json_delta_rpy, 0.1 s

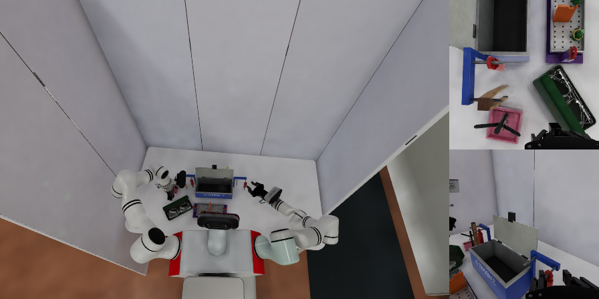R 398 -182 155, 69 64 -34, 68 -74 0, 31. L 354 267 105, 3 -2 -100, -100 3 -3, 0. Camera -186 -14 1447, 54 -1 -84, 0 -100 1

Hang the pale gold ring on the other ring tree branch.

{"left": {"position": {"x": -6.6, "y": -3.2, "z": -5.7}, "rotation": {"roll": 0.3, "pitch": 0.1, "yaw": 0.5}}}
